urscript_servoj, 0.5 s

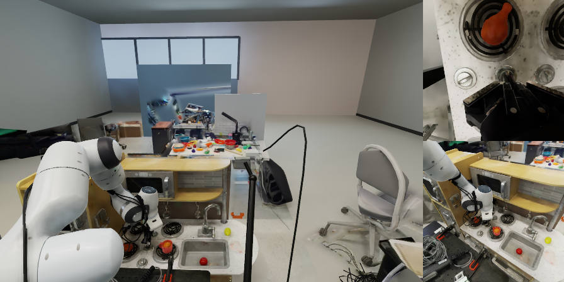R joints 25 58 -16 -106 59 158 49, 580 72 28, 6 12 -99, 100 3 7, 8. Camera -281 -329 884, 95 7 -30, 8 -100 0
servoj([0.4406, 1.0118, -0.2724, -1.8472, 1.0229, 2.7598, 0.8601])
rq_move(233)

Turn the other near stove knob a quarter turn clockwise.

servoj([0.4438, 1.0081, -0.2747, -1.8517, 1.0275, 2.7565, 0.8526])
rq_move(255)
